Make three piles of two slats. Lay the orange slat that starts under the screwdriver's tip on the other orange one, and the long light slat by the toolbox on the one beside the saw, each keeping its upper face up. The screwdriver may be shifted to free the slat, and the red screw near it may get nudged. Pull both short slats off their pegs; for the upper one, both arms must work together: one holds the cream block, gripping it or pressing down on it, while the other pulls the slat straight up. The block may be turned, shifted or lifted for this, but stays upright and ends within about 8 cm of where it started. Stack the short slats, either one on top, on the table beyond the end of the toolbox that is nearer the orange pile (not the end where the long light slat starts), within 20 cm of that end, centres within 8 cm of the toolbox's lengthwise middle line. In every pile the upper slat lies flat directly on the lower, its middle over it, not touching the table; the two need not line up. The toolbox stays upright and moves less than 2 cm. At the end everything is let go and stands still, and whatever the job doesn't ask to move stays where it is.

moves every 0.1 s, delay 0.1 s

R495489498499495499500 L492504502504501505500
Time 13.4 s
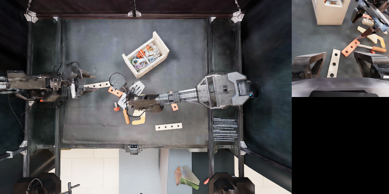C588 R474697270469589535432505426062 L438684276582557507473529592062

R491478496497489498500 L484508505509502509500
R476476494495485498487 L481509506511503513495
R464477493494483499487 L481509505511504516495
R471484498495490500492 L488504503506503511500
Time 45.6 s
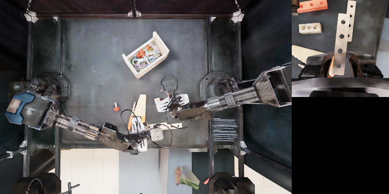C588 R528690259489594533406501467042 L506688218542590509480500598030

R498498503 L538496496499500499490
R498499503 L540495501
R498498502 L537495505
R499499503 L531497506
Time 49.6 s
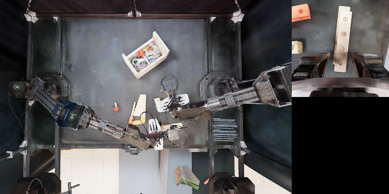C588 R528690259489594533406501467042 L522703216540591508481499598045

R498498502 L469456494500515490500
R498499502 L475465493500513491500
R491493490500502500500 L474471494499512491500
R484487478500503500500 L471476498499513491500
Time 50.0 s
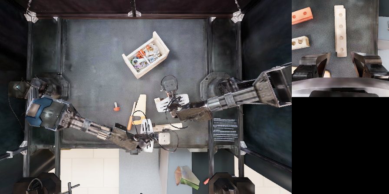C588 R528690259490594534405501468042 L513695214547588503495499600045

R481484472 L472476500499512490500
R481492470 L468477503498513489500
R481501471499502501500 L464479506498515489500
R484504477 L469482506498512490500
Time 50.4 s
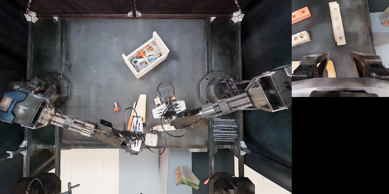C588 R523688251491593535405502470042 L502692215554584495511499599045

R488506483 L473485516497509490500
R491508489 L474488525496509489500
R492510491 L476489530496508488500
R493508493 L486492539495504487500
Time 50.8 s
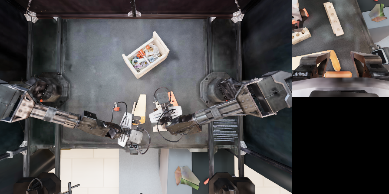C588 R521693247493593535404503471042 L492689218561577484525500597045

R493506496 L494494544495502487500
R494506497 L499496544496501487500
R496505498 L506497545495499487500
R497505498 L509498543495499486500
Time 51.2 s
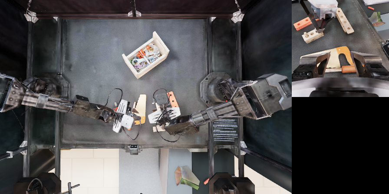C588 R520696245492594534404502471042 L491689231571567478529500596045

R498505500 L511499540495500487500
R499503499 L506501528497499492500
R498501499 L506507522498499495500
L505510518498499496500
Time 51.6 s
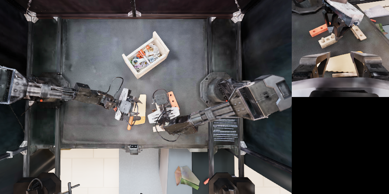C588 R519698245492594534404502471042 L495687243580555475529500596045

R499500499 L506510519498498497500
L505509521498497498500
L503508517499498498500
R499499499 L503505513
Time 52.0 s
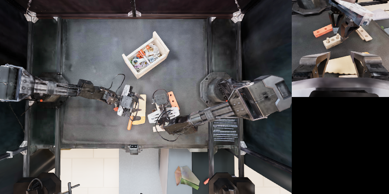C588 R519699245492594534404502471042 L497690248582551475529501596045

L503505512499499498500
R499500500 L503503511
L504503511499498498500
L503501509
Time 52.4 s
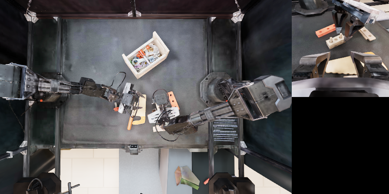C588 R519699245491594534404502471042 L498691250583550475529501596045

R499500500 L502499506
R500502499 L501498506
L501499505
L501498505
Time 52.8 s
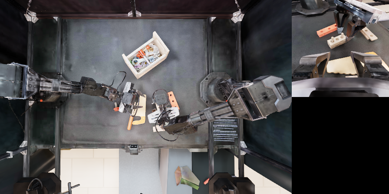C588 R519699245491594534404501471042 L499692251583549475528501596045

L501499505
L501499504
R499498499 L501499505
R499499500 L501499505
L501500505
L501498505
L501498505
L501499504
L501499505
L501499505
L501499505
L501499505
L500499505
R500500500500500500471 L500499504
R499500500500500501471 L500499503
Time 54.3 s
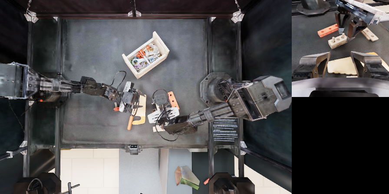C588 R519700245491594534404501471037 L499691252584549475528501596045

R499500500500500501483
R500500500500501500487
R501500500500501500487
R501500500500501500487
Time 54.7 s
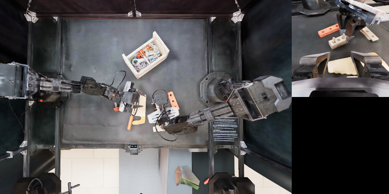C588 R519700245491594534404501471027 L499691252584549476527501596045

hold
hold
hold
hold
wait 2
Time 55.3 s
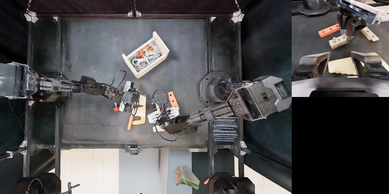C588 R519700245491594534404501471027 L499691252584549476527501596045

R502500499500496500490
R503502500500493500490
R505502499500486500490
R507501499500481500490
R509501499500479500490
R509502499500478500490
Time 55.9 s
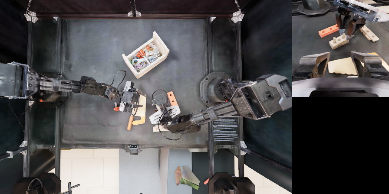C588 R520700245485593532410501457027 L499691252584549476527501596045

R509502499500478500490
R509502499500478500490
R509501499500478500490
R510502500500478500490
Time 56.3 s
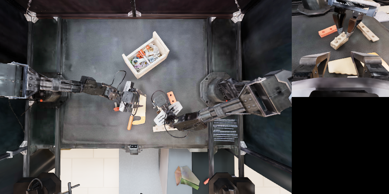C588 R521700245477593527424500436027 L499691252584549476527501596045

R510502500500478500490
R509502501500478500490
R508502501500480500490 L511502497
R507502503501484500490 L521502494
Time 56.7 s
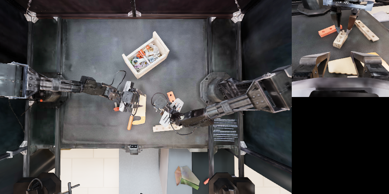C588 R523700244470593520443499418027 L499691252584549476527501596045

R505501503500487500490 L526504493
R504502503500492499490 L520505492
R504502503500494499490 L515508491
R503502503500494500490 L514509490
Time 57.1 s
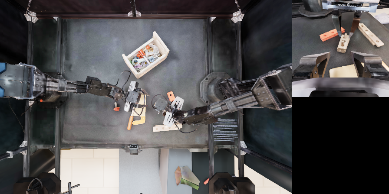C588 R524700244467593516456500410027 L506691252585548477526501597045

R503502503500494500490 L513510491
R503502503500494500490 L511509492
R503502503500495499490 L510509493
R503502503500496499490 L510507492
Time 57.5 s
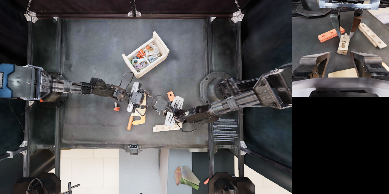C588 R525700244465593513463500407027 L509694251584548477526501597045

R502502503500496500490 L509508492
R502502504500496500490 L509508492
R502502503 L507506493
R502502503 L505505493
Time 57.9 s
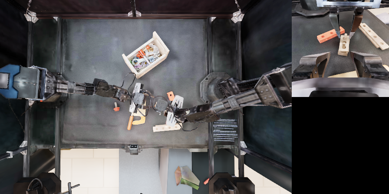C588 R525700244465593512468500405027 L511695251584548477526502597045

R501502503 L503503494
R501502503 L503503493
R502502503 L502503494
R502502503 L503502494
R502502503 L502503494
R502502503 L503502494
R502502503 L503502494
R501501503 L502503494
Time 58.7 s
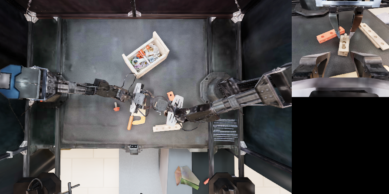C588 R525700244465593511468500405027 L512696251584548477526502597045

R500501502 L502503494
R501502502 L502504494
R500502501 L503502494
L502503494
R500501502 L502503494
R501502502 L502503494
R501502501 L503502494
R501502502 L502503494
R501502502 L502502495
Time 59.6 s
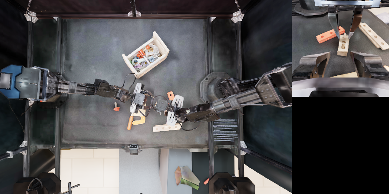C588 R525700245465593511468499405027 L512696250584549477526502597045

R501502502 L502501496
R501502501 L502501496
R501502501 L501502496
R500501501 L501502496
R500501502 L501501497
R501502502 L501501497
R501502501 L501500498
R501502502 L501501497
R501502502 L501501497
L501501497
R500501502 L502500498
L502500498
R500501502
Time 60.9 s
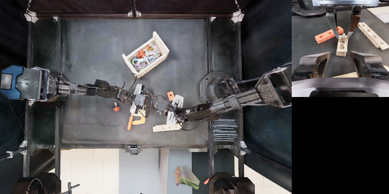C588 R525700245465593511468499405027 L512696250584549476526501596045

hold
R501502501
R500501502
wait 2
L507503498500502500500
L514507497500504500500
R501502502 L511507498500503500500
L509509500500503500500
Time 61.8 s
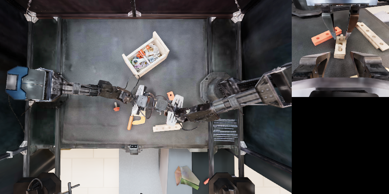C588 R525700245465593511469499405027 L515698247583549473530501595045

L508509501499503500500
L507508503
L506507506
R501502501 L505506507500500499500
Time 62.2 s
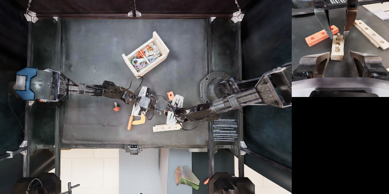C588 R525700245465593511468499405027 L517701245582549470534501594045

L504505507
L504505507
L503505507
L501506507
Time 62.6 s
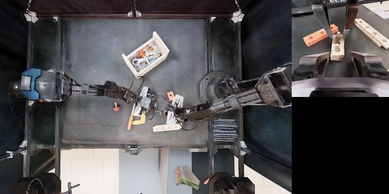C588 R525700245465593511469499405027 L518703245582548469535501594045

L500507508
L499508508500498501468
L498508508500498502468
L497508506499498502480
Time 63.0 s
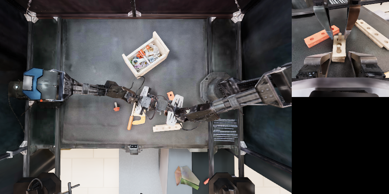C588 R525700245464593511469499405027 L519703246583547469535500594031

L497507504499499502487
L496508504500499502487
L496508503500499502487
L496508502
L497507503
L496508504
L496508504
L497506503
L496508503
L496508504
L496508504
L497507504
L496508503
L497506503
L497507503
L496508503
L497507502
L497506503
L496508502
L497507503
R501498500 L497505503
R501495500 L498502503
R500489500 L499501503
R500485500 L499499502
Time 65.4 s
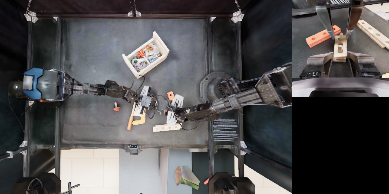C588 R525700245465593511469500405027 L520703247583547470534501594027

R499478497 L498500501
R498475496 L498500500
R497471496 L497501499
R496469495 L497501499
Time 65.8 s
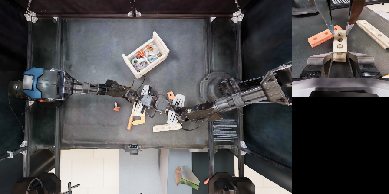C588 R526695246467593512468501405027 L520703248583548470533501594027

R506475506 L497500499
R515481515498500503490 L497500499
R523487524 L497500498
R517492517 L497500499
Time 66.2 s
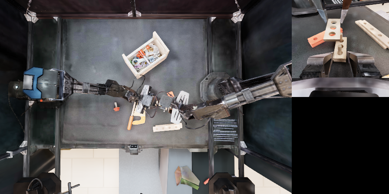C588 R530689250467593512468501405027 L520703248583548470533501594027

R516495519 L497500499
R518496523 L497500499
R521497530 L497501499
R513497520 L497500499
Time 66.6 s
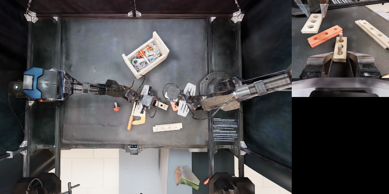C588 R538688259467593512468501405027 L520703248583548470533501594027

R511498521 L497500499
R512499526 L497500499
R514498534499500502490 L497501499
R510498524 L497501499
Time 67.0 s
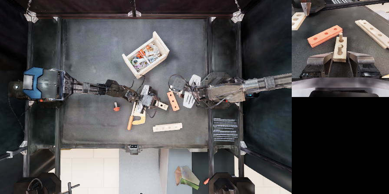C588 R544689269466593512469501405027 L520703248583548470533501594027

R507499524 L497500499
R506499527 L497501499
R507500537 L497501499
R504499527 L497500499
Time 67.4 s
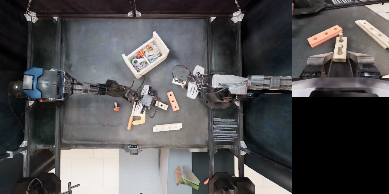C588 R548690280466593512471501404027 L520703248583548470533501594027

R502499526 L498499499
R499499529 L498500499
R501501539 L498499499
R498498530 L499499499
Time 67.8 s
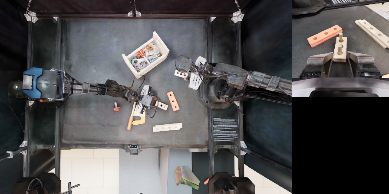C588 R551691290467594511471501404027 L520703247583548470534501594027

R493497531500501503490
R489497534
R490497544
R490496534501502503490
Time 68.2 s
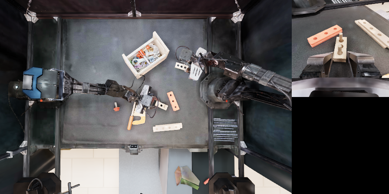C588 R551692301467594510471500404027 L520703247582548470534501594027

R488496533
R484497536
R484498544
R487496535
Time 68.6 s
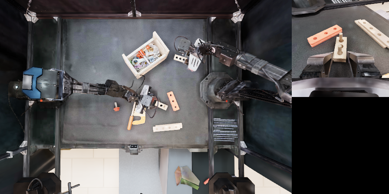C588 R550694312466594510470500405027 L520703247582548470534501594027

R484497534
R481498537
R479498542
R482496534501500502490
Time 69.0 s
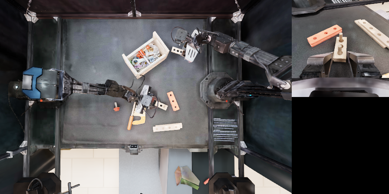C588 R546695323466594510470499405027 L519703247582548470534501594027

R482496529
R482497525502499502490
R483497523502499503490
R484496521502500503490
